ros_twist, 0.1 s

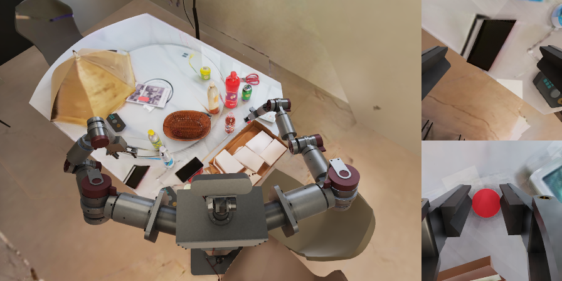R 637 -236 24, 35 17 -92, 44 -90 1, 29. L 320 453 218, 2 -3 -100, -1 -100 3, 82. Camera -197 25 1373, 46 -1 -89, -4 -100 -2

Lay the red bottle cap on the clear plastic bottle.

right_twist: {linear: {x: 0.012, y: 0.048, z: 0.133}, angular: {x: 0.08, y: -0.06, z: 0.16}}
right_gripper: {position: 0.000}
left_twist: {linear: {x: 0.000, y: 0.000, z: 0.000}, angular: {x: 0.00, y: 0.00, z: 0.00}}
left_gripper: {position: 0.082}
